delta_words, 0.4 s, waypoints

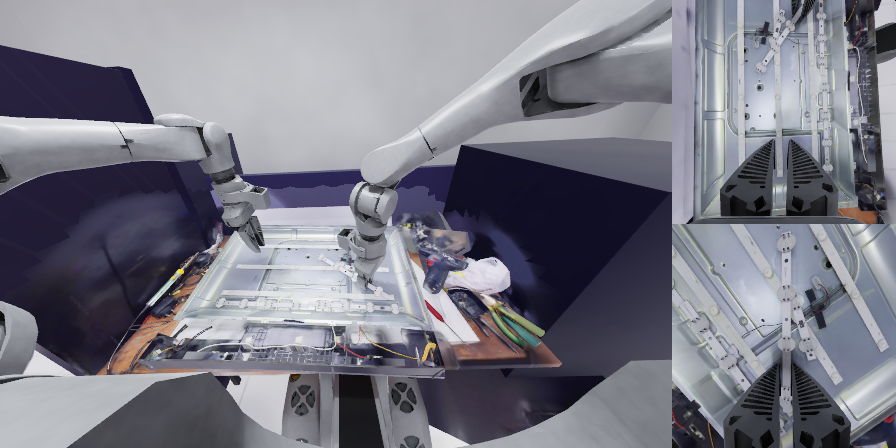R 80 486 441, 3 97 22, 61 -19 77, 19. L -277 368 512, 9 99 9, -9 10 -99, 24. Base. Camera 565, -2 50 87, 100 5 0

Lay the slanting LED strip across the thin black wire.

R right 0 tipaway 0 close 11 L right 0 close 1 B500500500
